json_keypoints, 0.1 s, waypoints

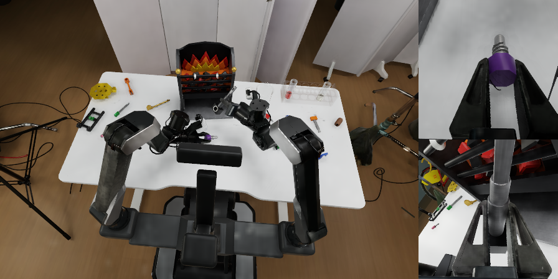R 444 -32 162, 69 71 -15, 48 -61 -63, 17. L 336 28 48, 36 -74 -57, -92 -39 -7, 23. Camera -163 -15 902, 50 3 -87, 8 -100 1
{"right": {"points": [361.5, -117.2, 180.4, 435.2, -21.0, 173.8, 453.0, -43.3, 150.4]}, "left": {"points": [293.2, 117.5, 116.2, 316.4, 19.9, 46.8, 356.4, 36.9, 50.0]}}

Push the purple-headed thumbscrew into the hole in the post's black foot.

{"right": {"points": [360.6, -116.5, 178.0, 438.1, -25.1, 166.0, 447.8, -37.2, 153.4]}, "left": {"points": [272.1, 138.3, 152.2, 319.1, 63.4, 70.5, 336.1, 73.4, 73.5]}}
